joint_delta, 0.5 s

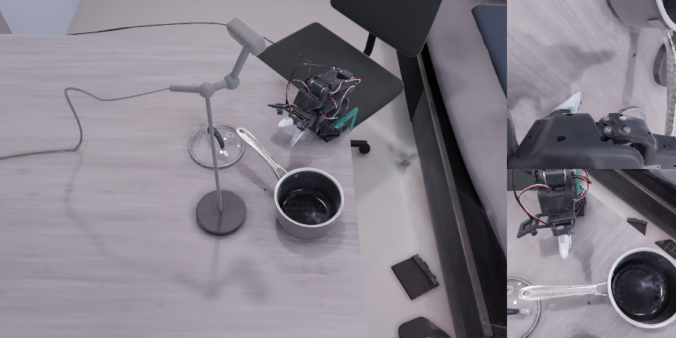R joints -8 -98 79 78 1, 127 15 52, 52 6 -85, 85 9 52, 115. Camera 653 504 930, -37 -45 -81, -77 64 0

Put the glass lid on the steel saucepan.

R694769254475556464
